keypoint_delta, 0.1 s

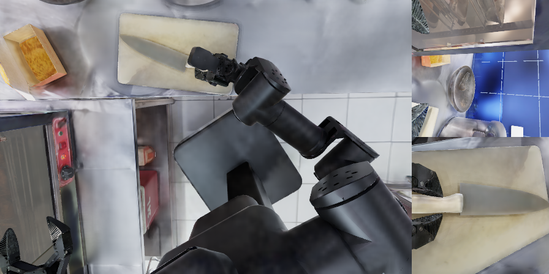R -76 841 101, -52 83 21, 37 0 93, 26. L -426 479 -259, -31 26 91, 95 2 32, 95. Camera 868, -6 98 -17, 100 6 0

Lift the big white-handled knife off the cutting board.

R501495499509500525490500477 L502505503505504498504498503
